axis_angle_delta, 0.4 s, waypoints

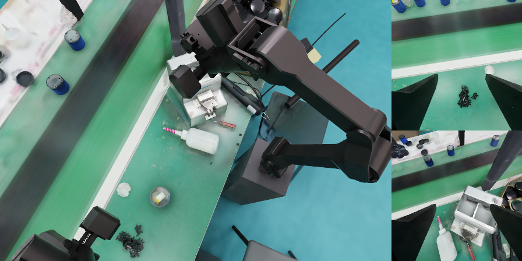R 307 -301 270, 66 -13 -74, -27 -96 -7, 86. L 358 161 201, 52 -5 -85, -13 -99 -2, 74. Camera 151 1 783, 14 -29 -95, -91 -42 0

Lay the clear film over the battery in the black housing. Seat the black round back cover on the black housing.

right position: -3.5 -10.8 -3.0; rotation: 0.28 0.36 -0.89 25.7; gripper: 8.0
left position: 1.1 -8.4 -8.2; rotation: 0.19 0.92 -0.35 21.1; gripper: 6.2
